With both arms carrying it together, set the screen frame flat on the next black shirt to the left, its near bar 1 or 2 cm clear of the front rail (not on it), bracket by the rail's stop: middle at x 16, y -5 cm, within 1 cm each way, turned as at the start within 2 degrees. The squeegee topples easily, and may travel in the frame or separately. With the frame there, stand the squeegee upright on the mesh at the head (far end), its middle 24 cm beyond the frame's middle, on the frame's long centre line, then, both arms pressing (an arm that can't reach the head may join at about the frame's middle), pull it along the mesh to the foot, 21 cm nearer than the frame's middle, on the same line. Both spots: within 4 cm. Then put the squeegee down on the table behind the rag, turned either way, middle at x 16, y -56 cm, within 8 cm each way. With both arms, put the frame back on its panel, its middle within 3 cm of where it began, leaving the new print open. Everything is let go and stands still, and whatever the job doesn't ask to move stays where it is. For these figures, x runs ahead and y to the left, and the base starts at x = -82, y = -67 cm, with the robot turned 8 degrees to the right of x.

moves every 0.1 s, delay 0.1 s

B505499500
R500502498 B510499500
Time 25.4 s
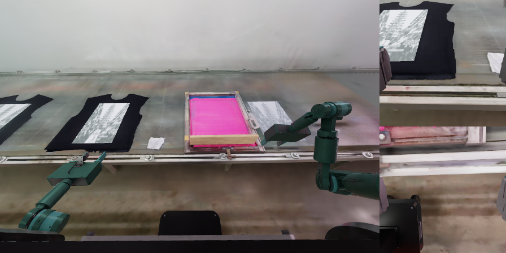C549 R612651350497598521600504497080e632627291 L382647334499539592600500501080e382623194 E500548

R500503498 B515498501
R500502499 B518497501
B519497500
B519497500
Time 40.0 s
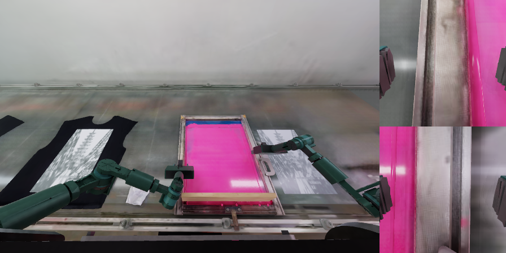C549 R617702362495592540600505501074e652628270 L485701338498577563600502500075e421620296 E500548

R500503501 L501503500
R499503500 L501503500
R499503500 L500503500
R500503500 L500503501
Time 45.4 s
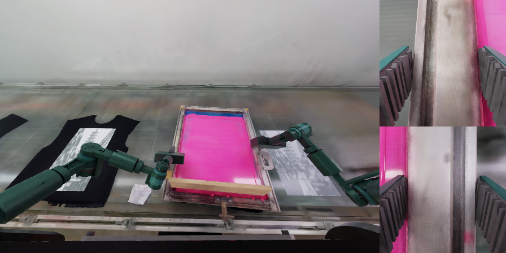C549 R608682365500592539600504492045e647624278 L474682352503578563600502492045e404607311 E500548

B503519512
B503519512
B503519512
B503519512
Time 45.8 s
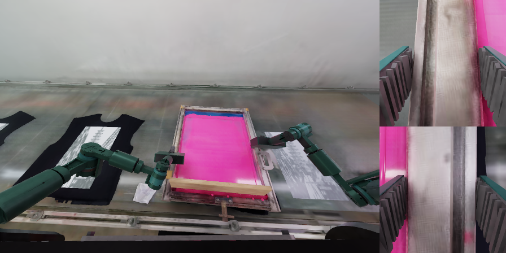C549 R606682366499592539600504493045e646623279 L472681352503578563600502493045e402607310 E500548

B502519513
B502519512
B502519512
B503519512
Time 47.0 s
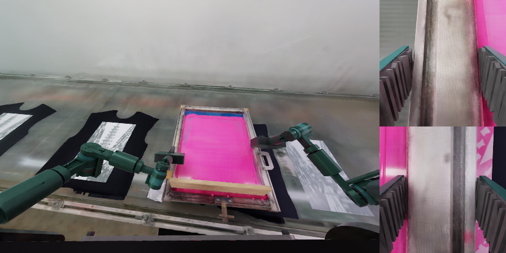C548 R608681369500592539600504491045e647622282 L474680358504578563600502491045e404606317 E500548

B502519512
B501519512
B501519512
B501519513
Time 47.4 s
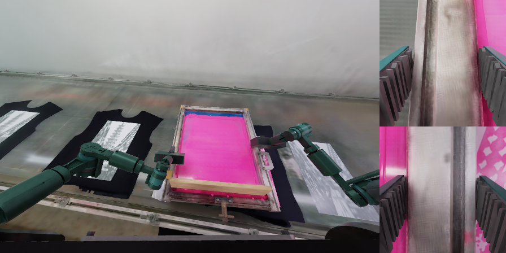C548 R605683368499592539600504492045e644624281 L471682355503578563600502493045e401608313 E500548

B501519513
B501519512
B501519512
B500519512
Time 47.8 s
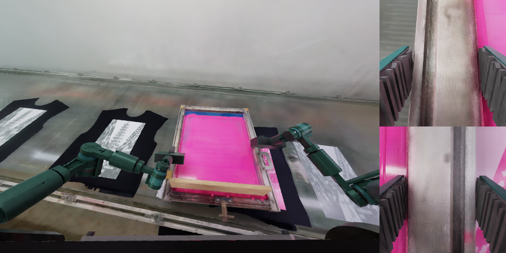C548 R606679365500592539599504491045e644621278 L472678354504578563600502491045e401604314 E500548

B501519512
B502519512
B503519512
B504519512
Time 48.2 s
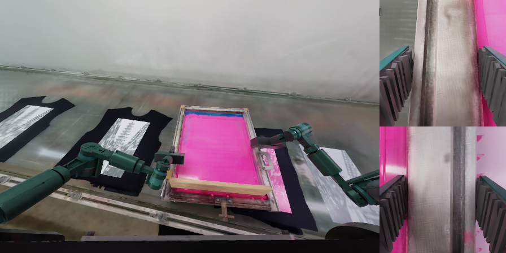C548 R609683367499592539600504492045e649625280 L475682354503578563600502493045e405608312 E500548

B504519513
B504519513
B505519513
B505519512
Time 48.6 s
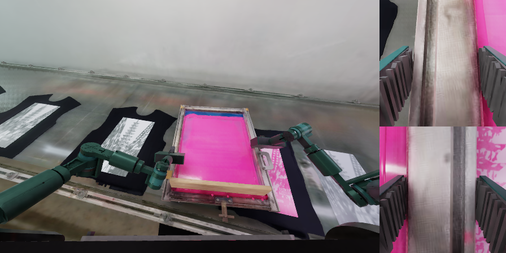C549 R607683367499592539600504492045e646624280 L473682354503578563600502493045e403608312 E500548

B505519512
B505518512
B505518512
B505518512
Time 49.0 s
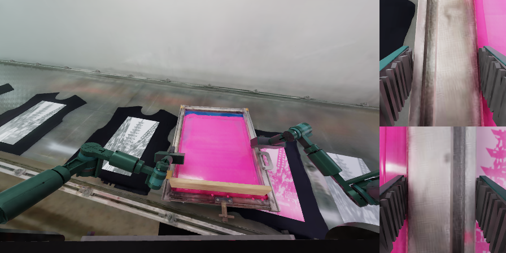C549 R609686368499592539600504493045e649627282 L475685354503578563600502493045e405610312 E500548

B505518512
B506518512
B506518512
B506519512
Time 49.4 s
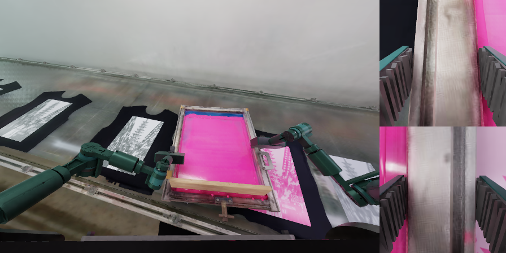C549 R608687370499592539600504493045e648628284 L474686357503578563600502493045e404612315 E500548

B506519512
B505519512
B505518512
B505518513
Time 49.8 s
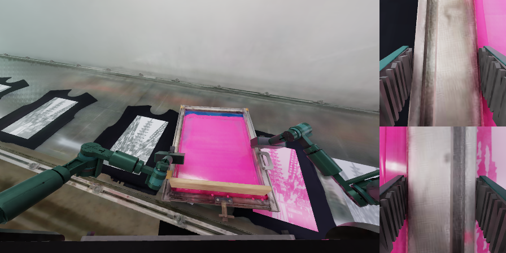C548 R604685367500592539600504492045e643626281 L470684355503578563600502492045e400610314 E500548

B505518513
B505518513
B505519512
B505519512
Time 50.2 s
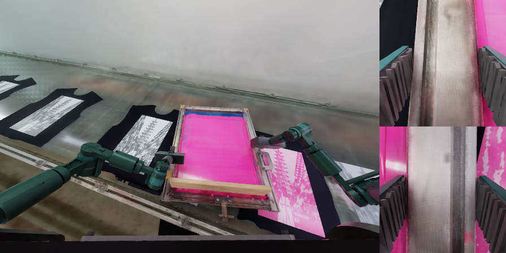C549 R610686363499592539600504493045e650627277 L476685349503578563600502493045e406611307 E500548

B504519512
B504519512
B504519512
B504519512
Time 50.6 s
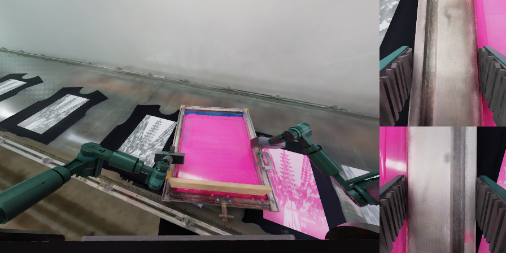C549 R608685367500592539600504492045e647626281 L474684355503578563600502492045e404610314 E500548

B504519512
B504519512
B505518512
B506518513
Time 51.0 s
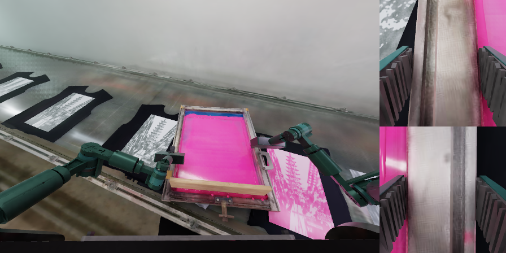C549 R609687369499592539600504492045e649628283 L476686356503578563600502492045e405611315 E500548

B506518513
B507518512
B507518512
B507518512
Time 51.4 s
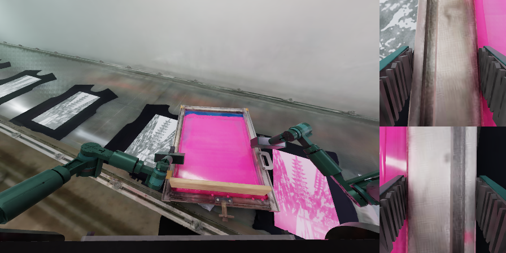C549 R611688369499592539600504493045e651629282 L477687355503578563600502493045e408613314 E500548

B508517512
B508517513
B508517513
B508517513
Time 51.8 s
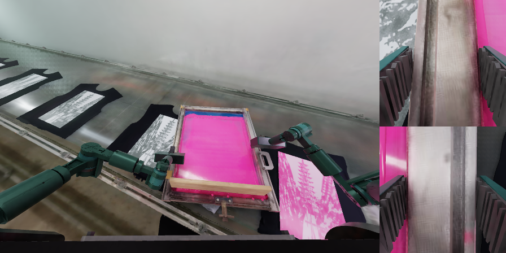C548 R608684369499592539600504493045e649625283 L475683355503578563600502493045e405609313 E500548

B508517512
B509517512
B509517512
B509517512
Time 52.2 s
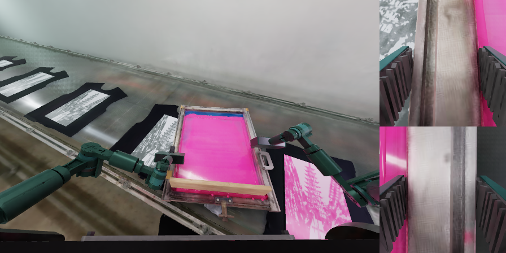C549 R606691364499592539600504493045e646632278 L472690350503578563600502493045e402616309 E500548

B509517512
B509517512
B509517512
B509517512
